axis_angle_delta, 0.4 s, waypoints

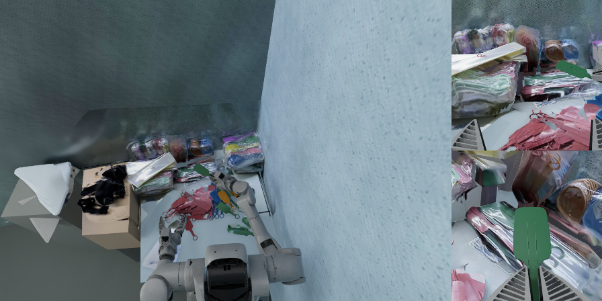R 616 60 124, 61 55 -57, 76 -60 22, 9. L 328 265 218, 92 0 -40, 0 -100 0, 119. Camera -123 1 1455, 57 -3 -82, -7 -100 -1

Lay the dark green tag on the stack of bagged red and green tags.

right position: 4.1 7.0 -0.8; rotation: -0.38 -0.36 0.85 17.9; gripper: 0.0
